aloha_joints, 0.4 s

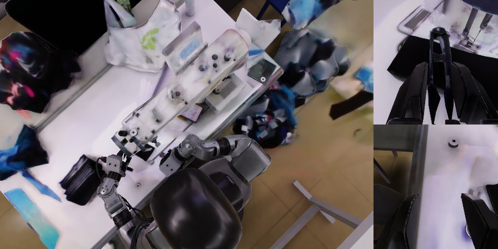R joints -15 -11 50 -37 -30 49 63, 107 84 67, -7 80 -60, 100 8 -1, 41. L joints -10 49 -5 1 -23 11 -52, 265 151 41, 45 -73 -51, -84 -54 3, 22. Camera 147 -59 792, 5 -4 -100, -66 -75 0
[-0.167, 0.851, -0.087, 0.009, -0.409, 0.197, -0.914, 0.27, -0.266, -0.199, 0.866, -0.649, -0.516, 0.849, 1.106, 0.50]

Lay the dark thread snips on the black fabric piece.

[-0.183, 0.822, -0.104, 0.026, -0.381, 0.165, -0.895, 0.19, -0.266, -0.199, 0.866, -0.649, -0.516, 0.849, 1.106, 0.52]
